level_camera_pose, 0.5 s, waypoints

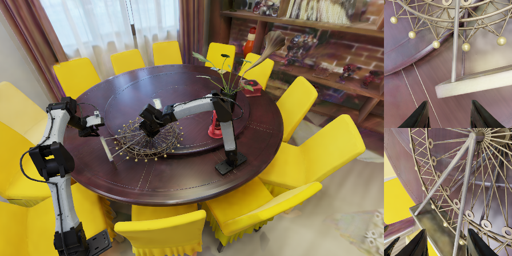R -269 664 742, -65 66 37, 57 75 -34, 34. L -514 656 727, 30 86 41, 34 30 -89, 36. Camera 861, 0 65 76, 100 0 0
R433666436435566537557575466034 L372664432530586541534530411036

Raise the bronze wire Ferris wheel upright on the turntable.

R431671433437567540554575462033 L375666434534585539527531409035
